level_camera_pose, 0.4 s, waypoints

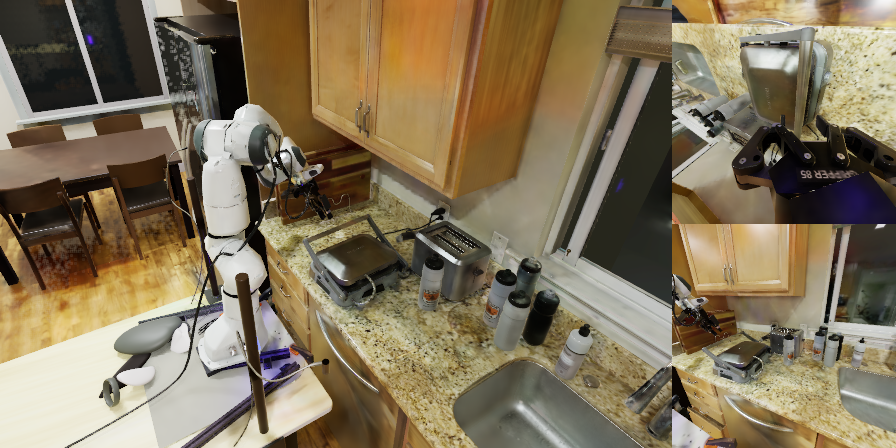R -38 836 1341, 49 84 -22, -48 47 74, 55. Camera 1085, 0 54 84, 100 0 0
R491709585549584478452547574055

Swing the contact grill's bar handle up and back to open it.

R498725582548585478448547571055
